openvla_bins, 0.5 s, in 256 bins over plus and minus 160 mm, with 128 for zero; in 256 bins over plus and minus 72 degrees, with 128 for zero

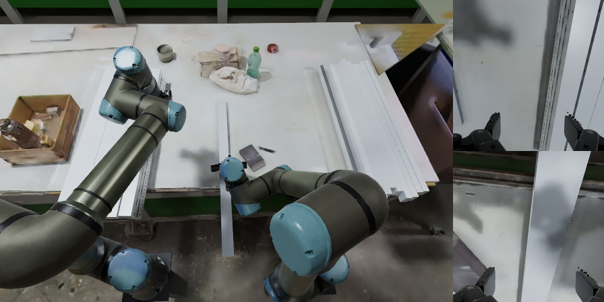R 5 63 1110, -5 1 100, -99 10 -5, 83. L -264 -176 973, -3 19 98, -100 2 -4, 70. Camera 1059, 2 -52 -86

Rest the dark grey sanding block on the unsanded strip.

197 91 158 85 120 90 254 128 128 128 128 128 128 204
